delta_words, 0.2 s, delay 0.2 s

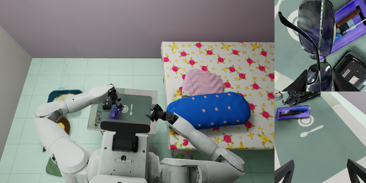R 112 1218 364, -67 60 44, 55 -1 84, 80. L -163 1275 458, 8 99 -10, -86 2 -52, 36. Camera 1362, 1 92 40, 100 -1 0

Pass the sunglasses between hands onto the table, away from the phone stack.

R left 43 down 8 near 4 cw 1 tipleft 1 close 1 L right 43 up 2 near 13 tipnear 1 ccw 11 tipright 1 close 6
